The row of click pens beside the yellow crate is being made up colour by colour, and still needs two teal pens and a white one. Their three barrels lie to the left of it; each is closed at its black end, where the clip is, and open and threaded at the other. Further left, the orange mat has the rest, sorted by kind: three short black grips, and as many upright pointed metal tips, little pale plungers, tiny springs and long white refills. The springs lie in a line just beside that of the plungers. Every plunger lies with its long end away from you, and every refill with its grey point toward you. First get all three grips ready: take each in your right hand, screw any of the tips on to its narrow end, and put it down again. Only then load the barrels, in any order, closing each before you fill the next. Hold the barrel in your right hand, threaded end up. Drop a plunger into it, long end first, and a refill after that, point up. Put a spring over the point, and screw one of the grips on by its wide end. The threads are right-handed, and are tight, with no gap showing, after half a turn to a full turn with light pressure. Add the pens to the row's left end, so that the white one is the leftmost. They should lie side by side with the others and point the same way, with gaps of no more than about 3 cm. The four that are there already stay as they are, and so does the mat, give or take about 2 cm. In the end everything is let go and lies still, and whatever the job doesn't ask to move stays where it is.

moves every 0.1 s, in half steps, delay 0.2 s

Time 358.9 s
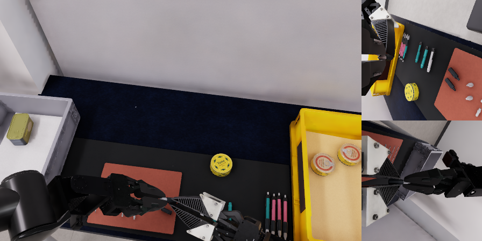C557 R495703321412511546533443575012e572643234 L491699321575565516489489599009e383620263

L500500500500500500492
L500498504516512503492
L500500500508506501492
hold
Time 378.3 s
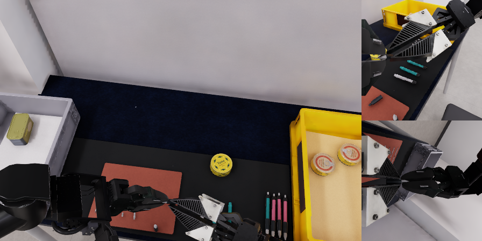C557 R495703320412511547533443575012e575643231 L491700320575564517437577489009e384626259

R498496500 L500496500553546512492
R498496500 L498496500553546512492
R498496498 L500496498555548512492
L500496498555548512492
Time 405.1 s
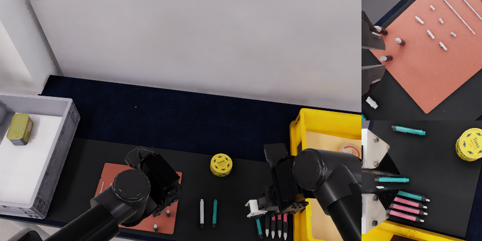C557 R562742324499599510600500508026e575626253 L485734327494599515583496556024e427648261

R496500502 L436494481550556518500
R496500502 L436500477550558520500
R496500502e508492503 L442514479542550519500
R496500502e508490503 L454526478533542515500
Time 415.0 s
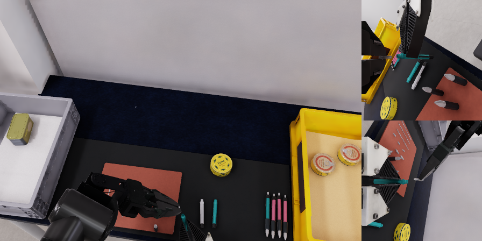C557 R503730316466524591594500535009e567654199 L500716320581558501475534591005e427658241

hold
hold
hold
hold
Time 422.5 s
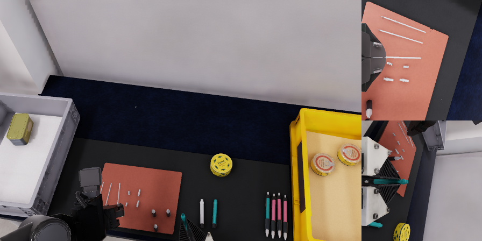C557 R503730316466524591594501535010e566654199 L456733329508589545596482520001e393643248

L569422504450436452500
L565434507446432452500e563534505
L564444503444430450500e566534503
L564450499442428449500
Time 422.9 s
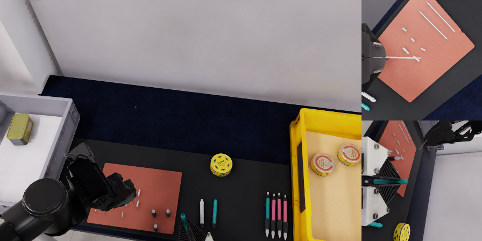C557 R503730316466524591594501535010e566654199 L472715329529595513561472574001e402647251

L562452499440428451500
L566450497440428451500
L566450497440430451500e550518494
L562458495446436454500e539516489
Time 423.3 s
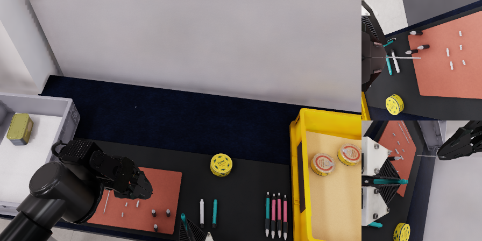C557 R503730316466524591594501535010e566654199 L486705327559580496508499600001e415652250

L558466497453442460500
L551484490465458471500
L539498491476472480500
L523506492489486489500e509506489
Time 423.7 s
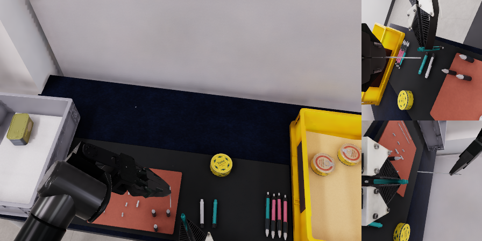C557 R503730316466524591594501535010e566654199 L497700326578562500476530592001e423655248

L513510493496496496500e496502496
L502512496
L502504498
hold
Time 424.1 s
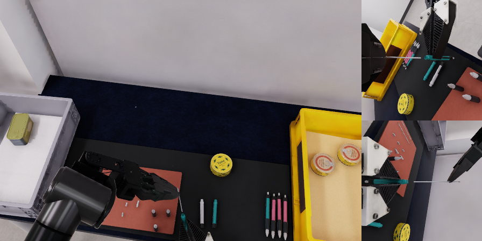C557 R503730316466524591594501535010e566654199 L499701325580560500474534590001e425656246

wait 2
L502502500
L504506500
L504510498
L504510496
L502510494
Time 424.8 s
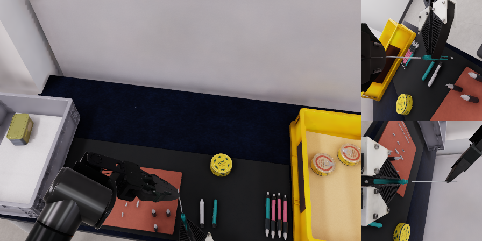C557 R503730316466524591594501535010e566654199 L499702325580560501474534590001e425656246

L503512494
L503516494
L503518492
L505526488
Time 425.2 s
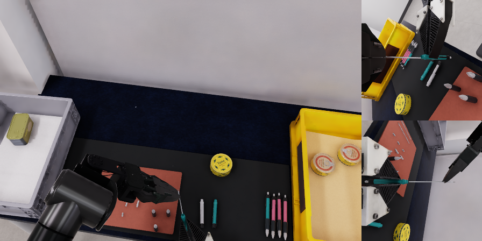C557 R503730316466524591594501535010e566654199 L500704325580560501474534590001e425657245

L507534485
L507542483
L507548481
L506548479
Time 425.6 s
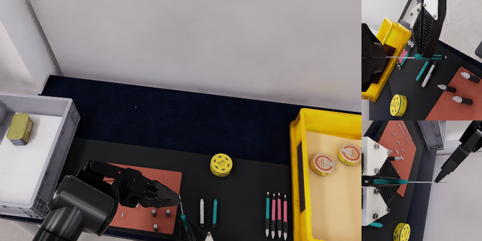C557 R503730316466524591594501535010e566654199 L500711323580560501474533591001e426658243

L506548479
L505528488
L501512492
hold
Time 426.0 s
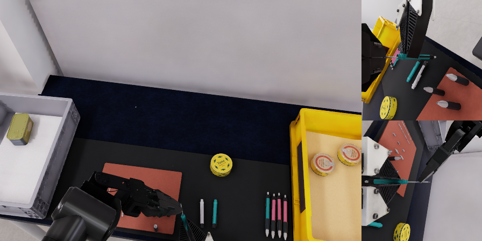C557 R503730316466524591594501535010e566654199 L501718320580560501474534590001e427658241

hold
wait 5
L502498500500500500526
L500498500500500500526
L488490501504504502521
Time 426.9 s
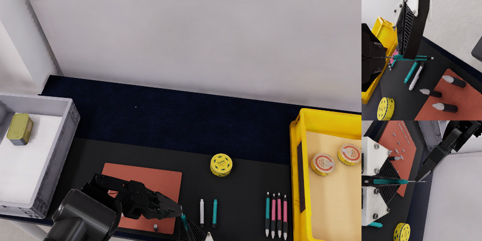C557 R503730316466524591594501535010e566654199 L501718320580560500474534590004e426658241

L476480500506506505509
L452482504526530524500
L438488505545554538500
L431490512556568548500
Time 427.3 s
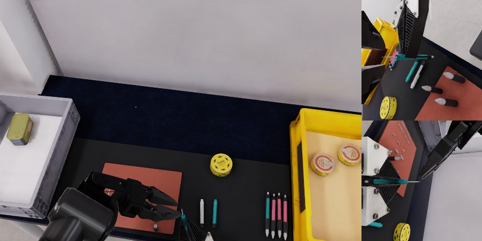C557 R503730316466524591594501535010e566654199 L494716320573569497485520597025e420656243

L434494507558572551500
L436504507561574553500
L436512505561574553500
L438526505559574553500
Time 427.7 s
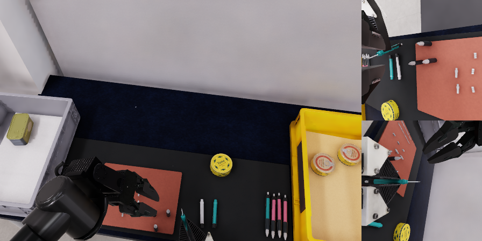C557 R503730316466524591594501535010e566654199 L480716322541591503535481592025e406650248

L440536505559576553500
L444552503559576553500
L444564503559574553500
L450572498554570552500
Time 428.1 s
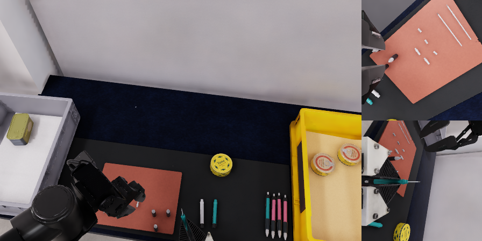C557 R503730316466524591594501535010e566654199 L468723325515595528579471554025e397645250

L450574496552568550500
L455570494541554541500
L459568491531542534500
L475548494516522519500
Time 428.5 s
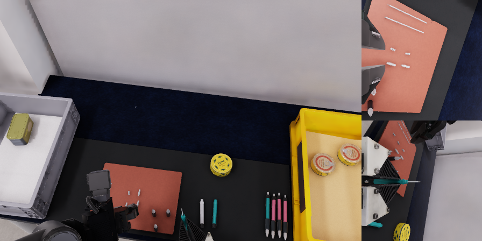C557 R503730316466524591594501535010e566654199 L458737327505579561600494499025e393643248

L488532495503506508500
L498510502
L498502504
L498498504
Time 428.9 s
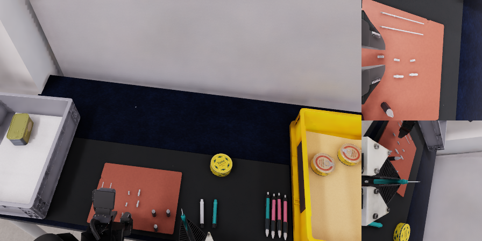C557 R503730316466524591594501535010e566654199 L456743325504577563600500493025e394644247

L500498504
L500498504
L498498504
L498498504
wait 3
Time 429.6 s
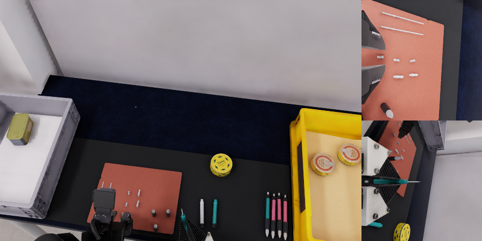C557 R503730316466524591594501535010e566654199 L456743326504577564600500493025e394644247

hold
L498508500502498498486
L498516502502498498486
L498524496500498500489
L500526496
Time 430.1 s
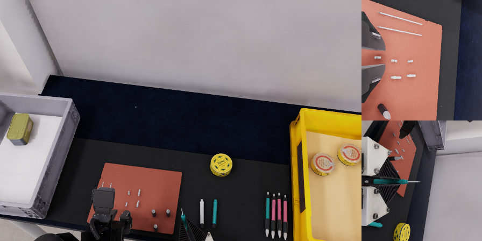C557 R503730316466524591594501535010e566654199 L456744327505576565600500493016e395645247

L500524496
L500522494
L500514496
L502510494
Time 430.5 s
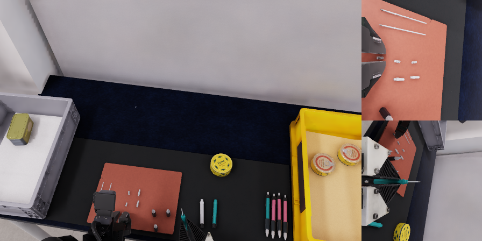C557 R503730316466524591594501535010e566654199 L455748327504576565600500494013e397646246

L500506496
L502504496
L502504496
L502504496
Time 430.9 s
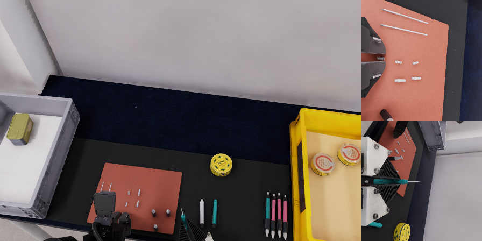C557 R503730316466524591594501535010e566654199 L455749327504576565600500494013e398647246

L502502496
hold
hold
hold
L500502498
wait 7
L500500500500498500495
L500500500500498500495
L500500500500500500495
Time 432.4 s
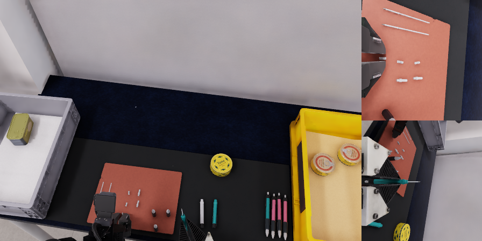C557 R503730316466524591594501535010e566654199 L456749326504576565600500494011e398647246

L496500500500500500495
L496500502500500500495
hold
hold
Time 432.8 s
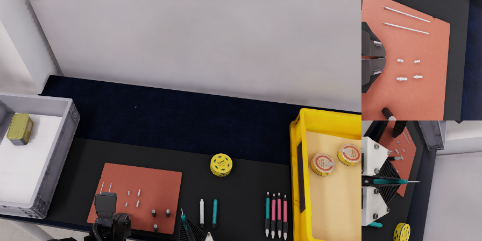C557 R503730316466524591594501535010e566654199 L456749326504576565600499494003e398647246

hold
L498500500500498500508
hold
L504482500494492497500
L510462499489486491500
L538426503471464470500
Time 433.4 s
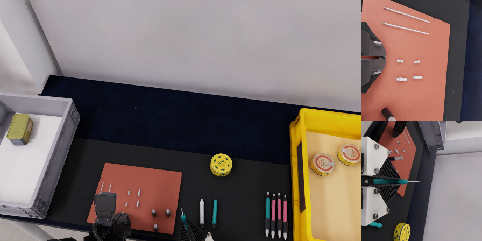C557 R503730316466524591594501535010e566654199 L455748325502579562600498499004e397646247

L562404501454442454500
L577394514449434446500
L577408512445432446500
L571426510443428444500
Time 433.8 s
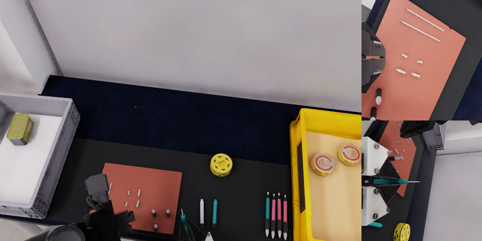C557 R503730316466524591594501535010e566654199 L464735323508593537590478537004e398646248

L567438513443424444500e558532497
L561450509441424447500e564534493
L564454503439424445500
L560454503439424447500
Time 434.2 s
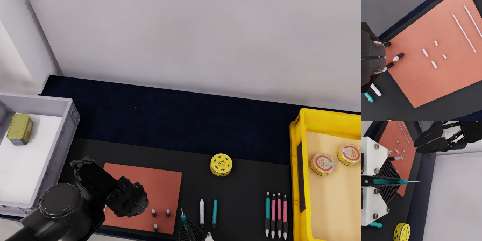C557 R503730316466524591594501535010e566654199 L479722323535594506547477585004e407650249

L562454503439426447500
L560462499444432450500
L556470497448438454500e544518476
L548486496461454465500e532514477
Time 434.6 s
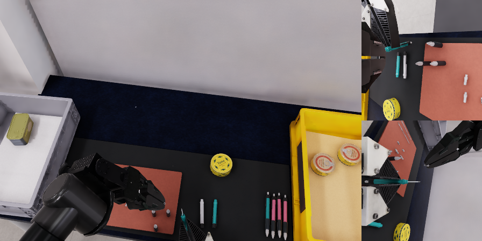C557 R503730316466524591594501535010e566654199 L494712323571570496489517598004e420655246

L536500495474468478500
L526508494487484489500
L513512493496494496500
L504506500
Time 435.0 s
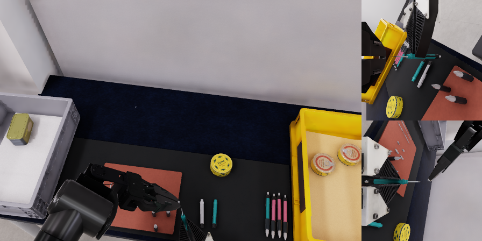C557 R503730316466524591594501535010e566654199 L500712321580559500474534590004e426658243

L504502498
hold
L504498502
L504498502
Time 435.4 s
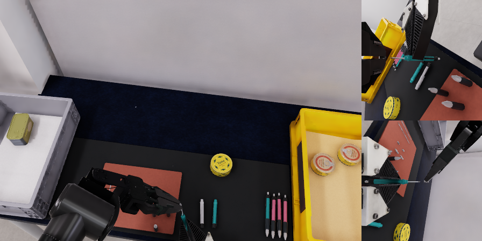C557 R503730316466524591594501535010e566654199 L501713321581559500474535590004e427658242

L504496502
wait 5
L500502500
L498504498
L500506496
L500510496
L500512494
L500510494
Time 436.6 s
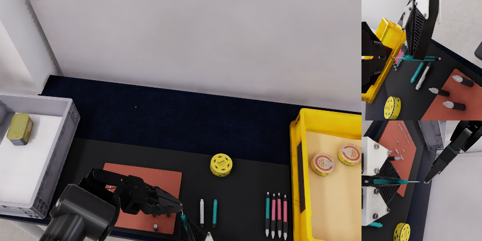C557 R503730316466524591594501535010e566654199 L501714321581559501474534590004e427658241

L502510494
L502510494
L502512494
L502512494
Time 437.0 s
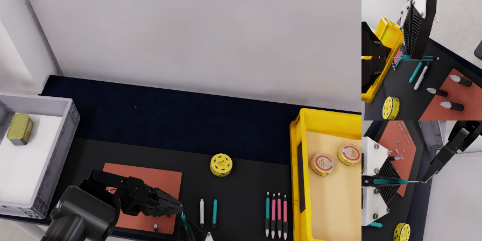C557 R503730316466524591594501535010e566654199 L501715321581559501474534590004e427658241

L502512494
L499514492
L499512492
L500506494
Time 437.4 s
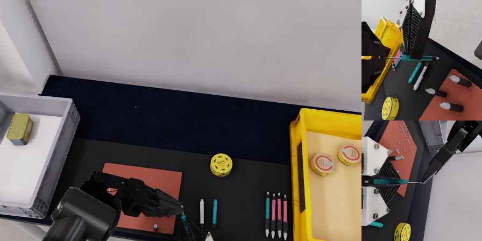C557 R503730316466524591594501535010e566654199 L501716320581559501474534590004e427658241

L500504498
L500504498
hold
hold
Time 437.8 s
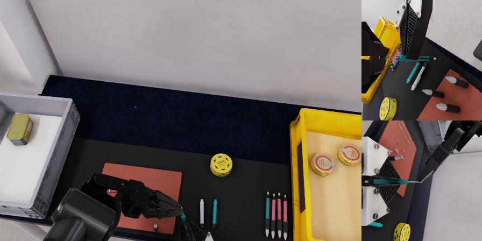C557 R503730316466524591594501535010e566654199 L501717320581559501474534590004e427658241

hold
L500500498500500500522
L500500498500500500522
L500500498500500500518
L498498500500500500507
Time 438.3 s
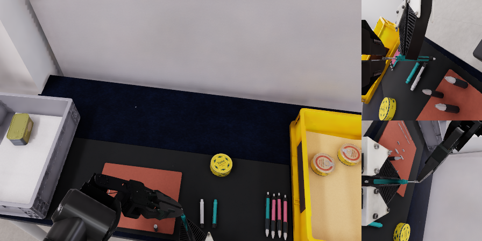C557 R503730316466524591594501535010e566654199 L501717320581559501474534590021e427658241

L490488501500502502500
L482476499502506504500
R522490494 L476478506516530521500
R543478490 L479484512527554536500
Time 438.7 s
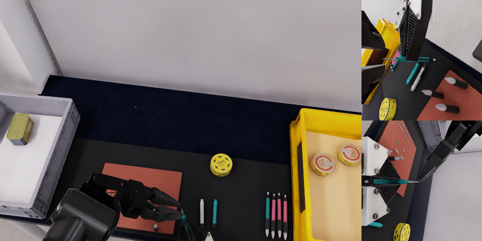C557 R503730316466524591594501535010e568653199 L500715319580560499475534591025e426657243

R565466481507500489491 L484486519536568545500
R570458474516500481491 L485496515538574551500
R560454471522498476491 L487502515536576551500e490438593
R552452472526496474491 L487506515536576551500e499436586
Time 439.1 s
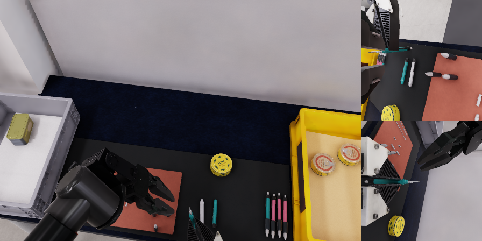C557 R512720313467518593593490535010e576650195 L496713322550585485518507598025e422649258

R538456475526496472491 L483522515534566547500
R530462479526498474491 L489536511530558542500
R519476486519498482492 L490556505521546534500
R513488491511500489492 L492568505516538527500e534480525
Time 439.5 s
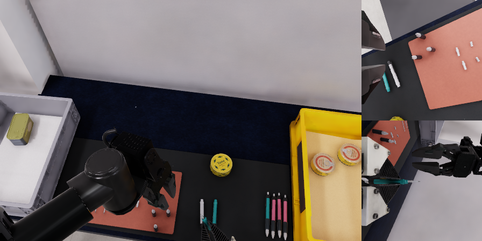C557 R518711309467506594589468534009e581648193 L493719325515599492559498581025e424641269

R510496495503500494492 L490574505512526519500e532486517
R506502498 L488572505509520515500
R506504500 L492552503507512511500
R506506500 L492532503503506508500
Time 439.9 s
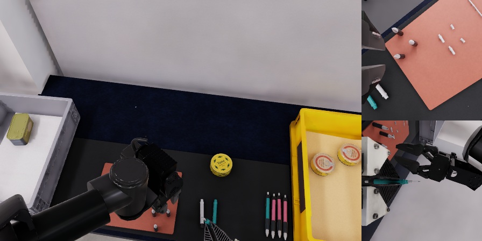C557 R519709308466504594587464533009e582647193 L493731325503600498572499569025e429639272

R506504500 L496512504
R506504500 L496502504
R506504500
hold
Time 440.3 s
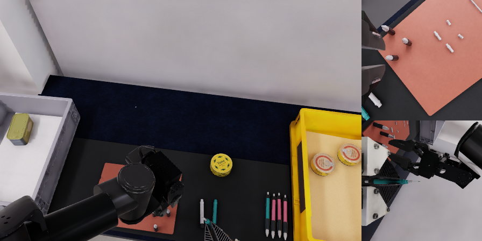C557 R519710308467504594587464533009e583647193 L492736325500600499574501568025e433639272

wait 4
L498512502500500500496
L498524502
L496532500
L496534500
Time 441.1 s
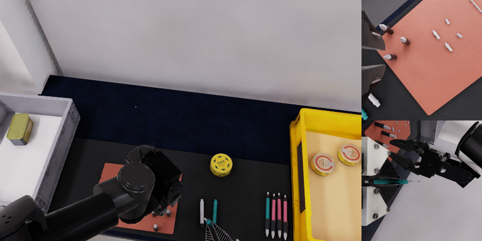C557 R520710308467505594587463533009e583647193 L492737326500600500574500567023e434639272

L498532498
L500528498
L500518498
L498510500
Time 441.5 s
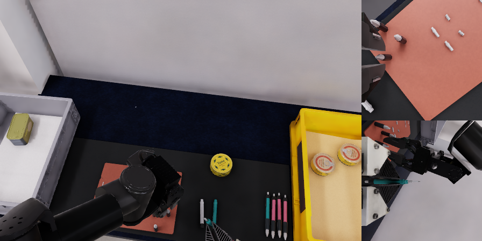C557 R520710308467505594587463533010e583647193 L491744326499600500574501567022e438640272

L500504500
hold
hold
hold
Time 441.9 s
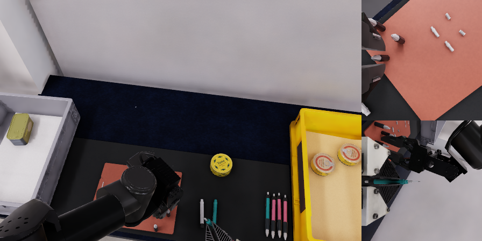C557 R520710308467505594587463533010e583647193 L491745326499600500574501567022e439640271

L502500500502500498478
L502500500502500500478
L498502498500500500485
L498502498500500500489
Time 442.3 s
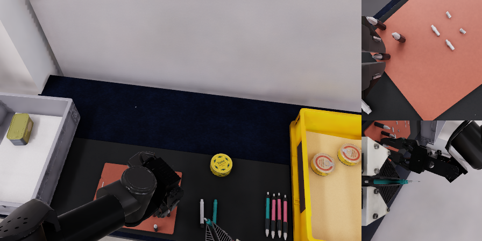C557 R520710308467505594587463533010e583647193 L491745326500600500574500567012e439640271

L498502498500500500489
L500502498500500500489
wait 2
L500482498
L500462498
L500420496500490494490
L499388488497482486490
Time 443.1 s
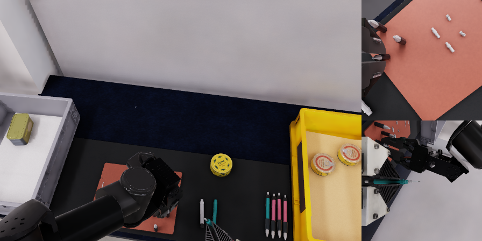C557 R520710308467505594587463533010e583647193 L490742326499600500574501568012e434640271

R482496501 L498372480496474480490
R466490505 L500366476496470478490
R440478507 L498360470494466474490
R426470508 L494356470494462472490
